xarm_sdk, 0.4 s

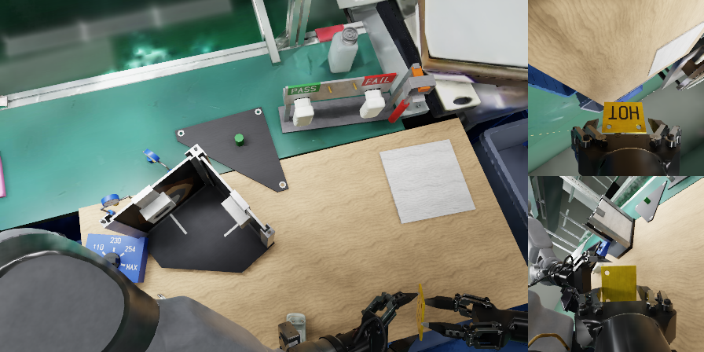R 373 -183 107, -10 95 -28, 59 -17 -79, 62. L 362 -161 113, 50 -79 -36, 81 27 52, 87. Camera 363 114 768, 28 7 -96, 23 -97 0
right.set_servo_cartesian([372.6, -183.4, 107.0, -109.8, -33.0, 17.3])
right.set_gripper_position(600)
left.set_servo_cartesian([362.4, -161.5, 113.3, 124.7, 51.0, 60.3])
left.set_gripper_position(844)

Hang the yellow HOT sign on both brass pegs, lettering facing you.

right.set_servo_cartesian([372.6, -183.5, 106.9, -109.8, -33.0, 17.3])
right.set_gripper_position(537)
left.set_servo_cartesian([369.6, -173.2, 107.7, 124.8, 50.9, 60.5])
left.set_gripper_position(850)
